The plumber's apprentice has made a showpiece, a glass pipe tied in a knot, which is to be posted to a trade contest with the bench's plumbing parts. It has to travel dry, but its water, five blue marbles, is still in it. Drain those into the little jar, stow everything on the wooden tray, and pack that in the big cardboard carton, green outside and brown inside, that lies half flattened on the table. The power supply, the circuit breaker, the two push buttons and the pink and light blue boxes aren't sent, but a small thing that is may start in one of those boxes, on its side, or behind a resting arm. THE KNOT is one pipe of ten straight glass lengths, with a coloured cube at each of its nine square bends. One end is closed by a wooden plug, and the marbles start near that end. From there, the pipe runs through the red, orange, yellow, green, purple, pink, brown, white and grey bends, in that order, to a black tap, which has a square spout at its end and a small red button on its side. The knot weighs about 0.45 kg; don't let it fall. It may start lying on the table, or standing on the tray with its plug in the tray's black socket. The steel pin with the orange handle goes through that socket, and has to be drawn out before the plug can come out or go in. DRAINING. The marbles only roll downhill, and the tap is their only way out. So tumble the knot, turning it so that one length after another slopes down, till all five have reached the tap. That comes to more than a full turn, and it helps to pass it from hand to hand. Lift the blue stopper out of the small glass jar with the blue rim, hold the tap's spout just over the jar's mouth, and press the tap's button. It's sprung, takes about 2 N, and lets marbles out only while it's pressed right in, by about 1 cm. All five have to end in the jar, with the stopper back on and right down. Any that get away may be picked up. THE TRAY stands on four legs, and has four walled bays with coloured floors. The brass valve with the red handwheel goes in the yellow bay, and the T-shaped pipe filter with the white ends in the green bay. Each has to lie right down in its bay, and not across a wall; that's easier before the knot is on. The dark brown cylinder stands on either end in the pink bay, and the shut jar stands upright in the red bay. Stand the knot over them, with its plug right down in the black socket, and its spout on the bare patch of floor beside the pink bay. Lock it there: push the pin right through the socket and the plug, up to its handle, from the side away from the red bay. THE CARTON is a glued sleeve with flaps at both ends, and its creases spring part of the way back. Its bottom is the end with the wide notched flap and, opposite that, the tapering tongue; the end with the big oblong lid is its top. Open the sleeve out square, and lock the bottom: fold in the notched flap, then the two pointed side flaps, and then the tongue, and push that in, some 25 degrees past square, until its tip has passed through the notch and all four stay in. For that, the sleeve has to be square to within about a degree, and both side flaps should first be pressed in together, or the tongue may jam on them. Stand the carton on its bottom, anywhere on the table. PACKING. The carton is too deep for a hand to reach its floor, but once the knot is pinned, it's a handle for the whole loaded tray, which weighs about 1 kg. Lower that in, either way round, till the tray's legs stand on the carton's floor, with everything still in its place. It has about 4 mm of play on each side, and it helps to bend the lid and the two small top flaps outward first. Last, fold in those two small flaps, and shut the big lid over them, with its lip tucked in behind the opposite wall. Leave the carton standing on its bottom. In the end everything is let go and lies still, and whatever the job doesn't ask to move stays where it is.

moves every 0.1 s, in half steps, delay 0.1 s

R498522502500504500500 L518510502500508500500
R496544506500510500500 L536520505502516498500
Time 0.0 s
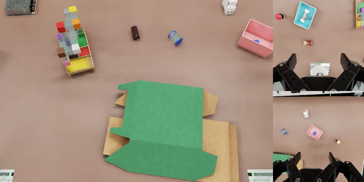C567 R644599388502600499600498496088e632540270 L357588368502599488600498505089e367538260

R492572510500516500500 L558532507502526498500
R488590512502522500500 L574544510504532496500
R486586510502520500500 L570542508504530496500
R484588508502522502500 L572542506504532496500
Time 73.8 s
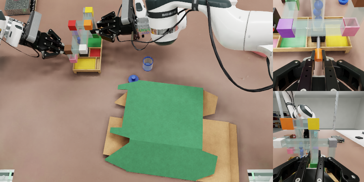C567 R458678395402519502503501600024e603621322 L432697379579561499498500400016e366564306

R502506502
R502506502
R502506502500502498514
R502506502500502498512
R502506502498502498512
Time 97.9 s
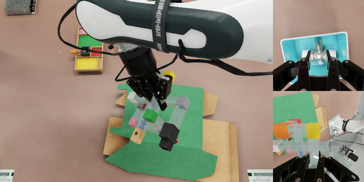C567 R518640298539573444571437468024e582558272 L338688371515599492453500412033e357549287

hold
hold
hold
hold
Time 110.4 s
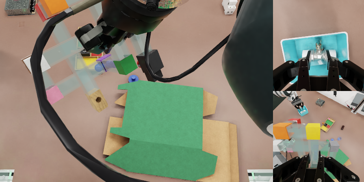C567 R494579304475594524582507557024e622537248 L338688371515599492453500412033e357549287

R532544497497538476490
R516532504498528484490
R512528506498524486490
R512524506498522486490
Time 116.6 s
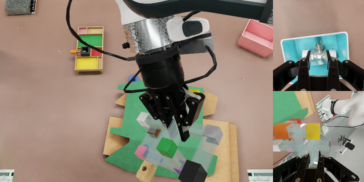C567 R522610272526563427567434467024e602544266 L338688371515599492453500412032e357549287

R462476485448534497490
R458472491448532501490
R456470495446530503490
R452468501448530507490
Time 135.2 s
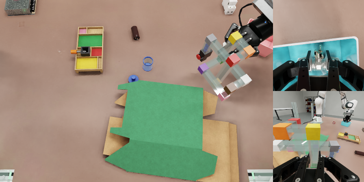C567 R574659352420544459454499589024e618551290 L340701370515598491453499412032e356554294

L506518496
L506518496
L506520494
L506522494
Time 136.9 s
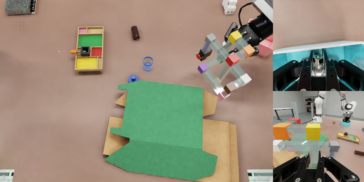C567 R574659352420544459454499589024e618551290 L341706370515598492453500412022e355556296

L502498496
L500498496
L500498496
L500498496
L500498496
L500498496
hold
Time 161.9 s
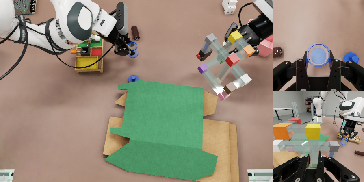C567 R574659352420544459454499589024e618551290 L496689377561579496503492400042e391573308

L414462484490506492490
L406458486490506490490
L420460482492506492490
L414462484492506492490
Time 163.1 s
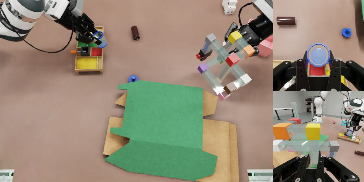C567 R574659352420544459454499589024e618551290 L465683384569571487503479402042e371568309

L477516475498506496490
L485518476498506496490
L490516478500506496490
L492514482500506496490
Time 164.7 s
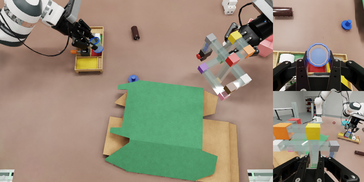C567 R574659352420544459454499589024e618551290 L462690383570570485501479402042e369571311

L498496490
L500496490
L500496492
L498496496
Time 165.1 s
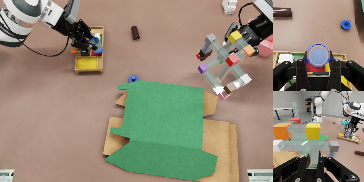C567 R574659352420544459454499589024e618551290 L462690382571569485500478402042e368571311

L498496498
L498496500
L498496500
L498496500
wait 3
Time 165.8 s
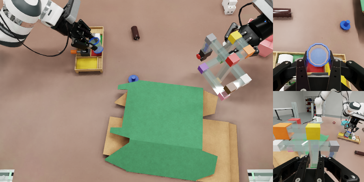C567 R574659352420544459454499589024e618551290 L462689381571569485500479402042e368570311

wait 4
L496506500
L492510500
L490518500
L490524502
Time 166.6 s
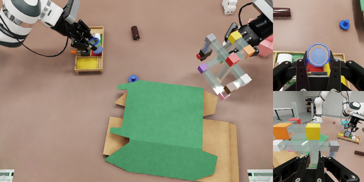C567 R574659352420544459454499589024e618551290 L462690381570569485500478402042e368570310

L492526504
L498528504
L502524506
L504520506
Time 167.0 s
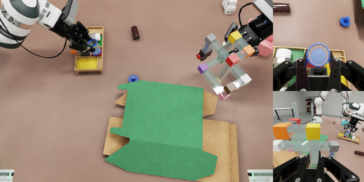C567 R574659352420544459454499589024e618551290 L460692380570570484501478403042e368570311

L504518510
L502518514
L500518516
L498520520
L500520518508500504490
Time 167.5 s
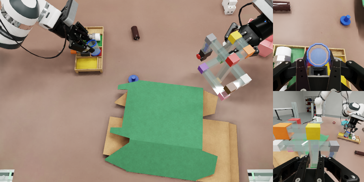C567 R574659352420544459454499589024e618551290 L459692380570570485501478403042e368570311

L498522518514500512490
L500524514522502520490
L502524504527504529490
L502522494529506533490
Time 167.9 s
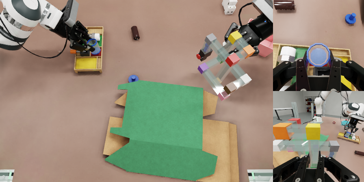C567 R574659352420544459454499589024e618551290 L460694383566574491504485401042e370569310

L498516492531506535490
L496512494523504529490
L494510494516504522490
L492508496508502514490
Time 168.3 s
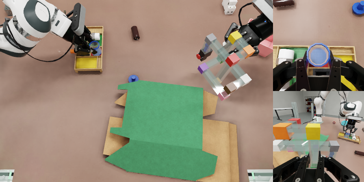C567 R574659352420544459454499589024e618551290 L461696381556583500503498400042e376566307

L490508500504502510490
L492508502502500508490
L496506502500502506490
L498506502500502506490
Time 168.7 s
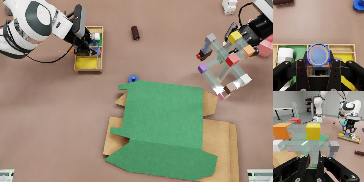C567 R574659352420544459454499589024e618551290 L460696381555584502503500400042e377565306

L498506502500502506490
L498504502
L500504502
L500504502
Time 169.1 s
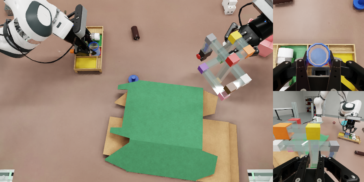C567 R574659352420544459454499589024e618551290 L459696381553585501502500400042e378565306

L500504502
L500504502
L500504502
L500504502
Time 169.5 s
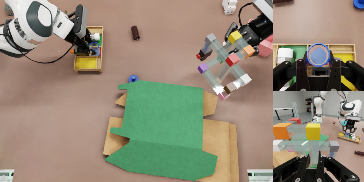C567 R574659352420544459454499589024e618551290 L459696381553585501502500400042e378565306

L500504502
L500504502500500500514
L500504502500500500510
L500504502500500500510
L500502502500500500507
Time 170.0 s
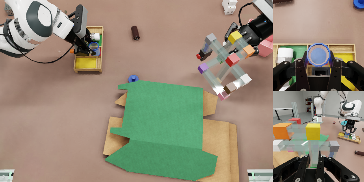C567 R574659352420544459454499589024e618551290 L459697382552585501503500400053e378565306

L508500500
L510498498
L510498498
L508498500
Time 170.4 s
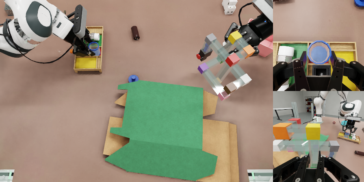C567 R574659352420544459454499589024e618551290 L459697381552586501502500400052e378565306

L506498500
L506498502
L506498502
L504498502
L504498502
hold
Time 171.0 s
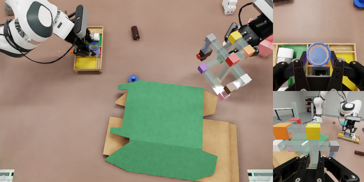C567 R574659352420544459454499589024e618551290 L459697381552585501502500400052e378565306

L494490502
L486478502
L476450499
L468424497
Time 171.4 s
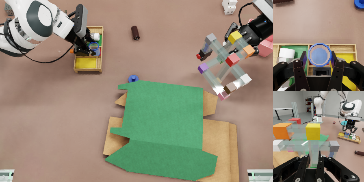C567 R574659352420544459454499589024e618551290 L459696382553585502503500400052e378564305

L468396495506506504500
L470380491510510508500
L486382488520516514500
L498396482526522519500
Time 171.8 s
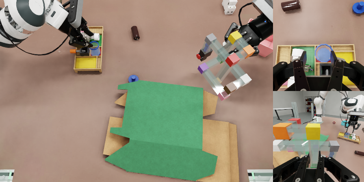C567 R574659352420544459454499589024e618551290 L458682386553585504499505400052e377559300

L514424480531528525500
L528446481533532527500
L538468489535532529510
L544482499537532531510
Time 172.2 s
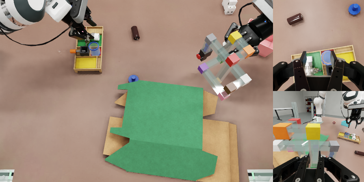C567 R574659352420544459454499589024e618551290 L464672385544589510482519404052e381554294

L550490509537532531510
L556490517537534531500
L560488523535534529500
L563492529533534529500
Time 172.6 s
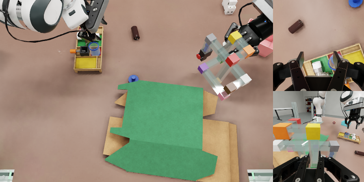C567 R574659352420544459454499589024e618551290 L473671385532593519461532413062e389555291

L567496531531534531500
L569502536529536531500
L571504534527536533500
L571504536525536535500
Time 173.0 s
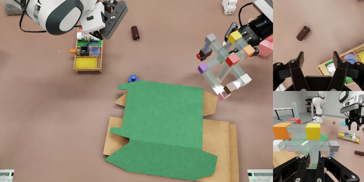C567 R574659352420544459454499589024e618551290 L484671388523593529441537428062e398558291

L569502536525534539500
L569502538525534539500
L563508535523534541500
L559518535521534540500
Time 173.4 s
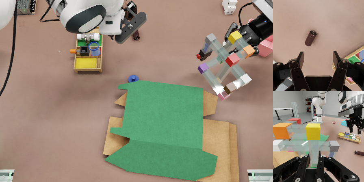C567 R574659352420544459454499589024e618551290 L494672390512592537423532445062e407564292

L547536533519534542500
L539548533519538544500
L531562531517538544500
L527566531517538544500
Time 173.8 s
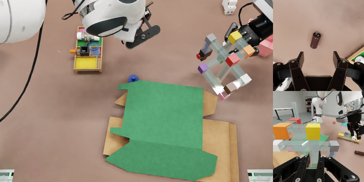C567 R574659352420544459454499589024e618551290 L501678392500590544410519460062e416573293

L519546526511530534500
L513540528509524528500
L507530530507520524500
L503526532508518522500
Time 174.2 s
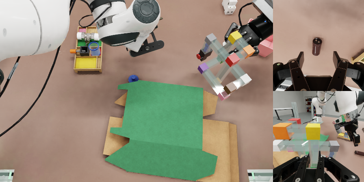C567 R574659352420544459454499589024e618551290 L504687394493587548404508472062e422582294

L501522528508516518500
L501518524506514516500
L502514522506510512500
L500510520504510510500
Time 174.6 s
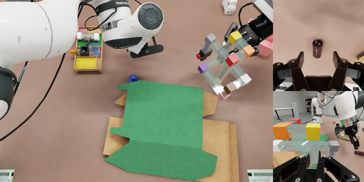C567 R574659352420544459454499589024e618551290 L504692396491586550403504476062e424587295

L500506520504508510500
L498506520504508510500
L498506520504508510500
L498504516504508510500
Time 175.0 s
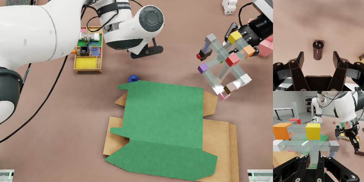C567 R574659352420544459454499589024e618551290 L504694398491586551403503477062e425590296

L498500514502508508500
L498494510502506508500
L498490510502506508500
L498490508502506508500
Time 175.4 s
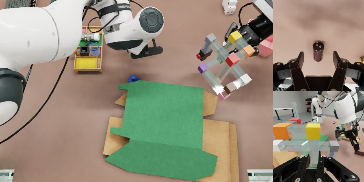C567 R574659352420544459454499589024e618551290 L504696399490585551403503477062e425591296

L498490508502506508500
L498494506502506506500
L500496502
hold
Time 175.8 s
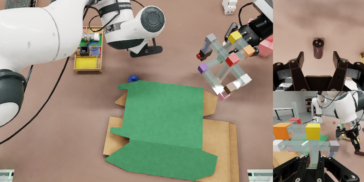C567 R574659352420544459454499589024e618551290 L504694400489584552402500480062e426591296

hold
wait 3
L498510506
L498520512
L496534520
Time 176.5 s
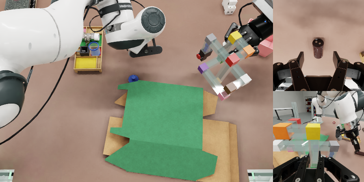C567 R574659352420544459454499589024e618551290 L503695400489584553402499480062e426592296

L495544526
L500536522
L501536524
L503530524
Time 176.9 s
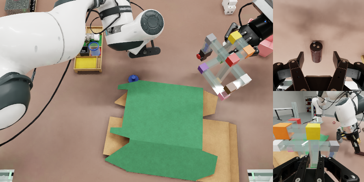C567 R574659352420544459454499589024e618551290 L502700403487584553402498480062e427597297

L504526522
L504520518
L504518514
L504518514
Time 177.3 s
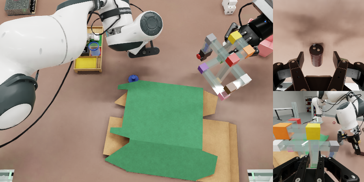C567 R574659352420544459454499589024e618551290 L502704405487584553402498480062e427601299

L504518512
L504516512496502496500
L504516512496502496500
L504518512496500494500
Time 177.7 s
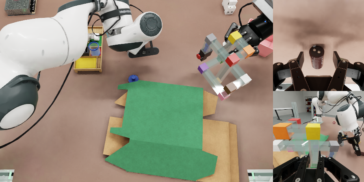C567 R574659352420544459454499589024e618551290 L502705407487584553402497481062e427604299

L504514508496500494500
L504510506496500494500
L504506502496500494500
L506504502496500494500
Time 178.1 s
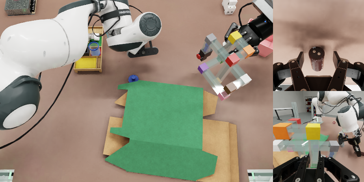C567 R574659352420544459454499589024e618551290 L501707408487584553402497481062e427605300

L504502500496500494460
L504504500496500494460
L504504500496500494460
L504504500498500496460
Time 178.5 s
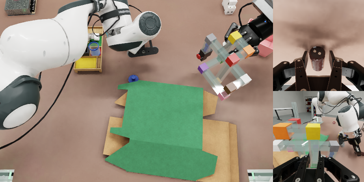C567 R574659352420544459454499589024e618551290 L502707408489584553402499481030e426605300

L502504498498500498470
L502504496498500500470
L502504496500500500470
L502504496
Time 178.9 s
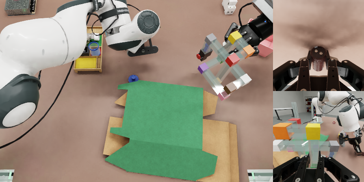C567 R574659352420544459454499589024e618551290 L502707408490585552402500481030e426605300

L502504496
L502504496
L502504496
L500504496
L500504496
L500504496
L500504496
L500504496
L500504496
L500504498
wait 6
L498486498
L498470498
L496440498498496496490
L494410498498494490490
L486374502494486480490
L476346501493480472490
